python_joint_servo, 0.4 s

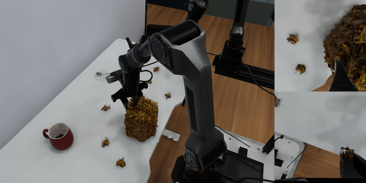R joints 5 104 -27 -7 25 -14, 204 -304 111, -7 -2 -100, 39 -92 -1, 12. L joints -30 111 -60 2 41 1, 300 138 169, 2 -1 -100, -55 -84 -1, 35. Camera 39 618 780, 31 -64 -71, -90 -43 0
right.servo_j([0.088, 1.810, -0.479, -0.120, 0.444, -0.237])
right.gripper.move(0.012)
left.servo_j([-0.518, 1.944, -1.049, 0.034, 0.721, 0.012])
left.gripper.move(0.035)

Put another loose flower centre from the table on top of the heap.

right.servo_j([0.340, 1.701, -0.505, -0.077, 0.555, -0.114])
right.gripper.move(0.000)
left.servo_j([-0.528, 1.827, -0.995, 0.038, 0.718, 0.010])
left.gripper.move(0.034)
